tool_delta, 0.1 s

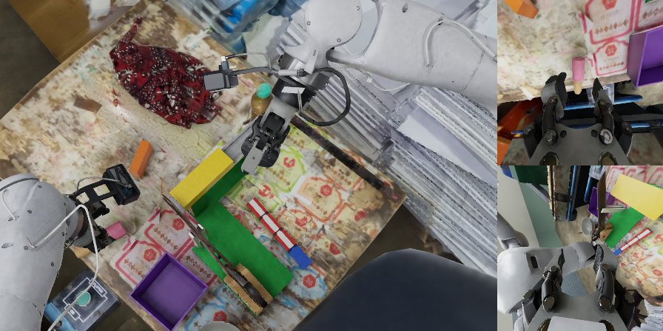R 4 710 246, -48 54 -69, 17 83 53, 57. L -277 914 184, 14 98 11, 58 1 -82, 44. Camera 998, 0 95 32, 100 0 0

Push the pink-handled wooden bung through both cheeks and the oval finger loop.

R500500500500500500499 L495498509498499503501
